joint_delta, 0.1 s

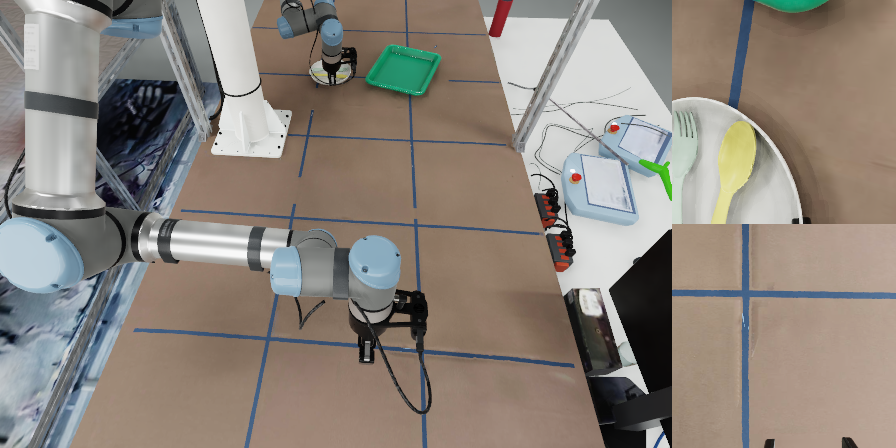R joints 90 -96 93 -87 130 2, 459 -855 197, 0 -8 -100, 0 -100 8, 47. L joints -18 -108 -109 -75 -101 -84, 268 316 25, -6 37 -93, 16 -91 -38, 3. Camera 435 -1116 982, -7 58 -81, 100 9 -2

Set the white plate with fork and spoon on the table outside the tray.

R500500500500500500499 L495494487522494507521
